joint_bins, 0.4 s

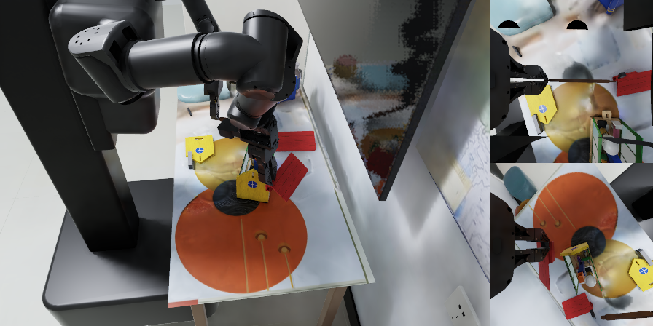R joints -115 -28 151 -131 -19 34 24, 340 -135 181, 17 4 -98, 58 81 13, 15. L joints -80 82 -128 -127 109 34 42, 186 298 96, -2 0 -100, -28 -96 1, 5. Camera 194 -895 1032, 7 70 -71, 100 -9 0

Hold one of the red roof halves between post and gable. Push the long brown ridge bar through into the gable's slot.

114 135 122 127 138 91 141 0 114 112 135 136 114 162 109 0
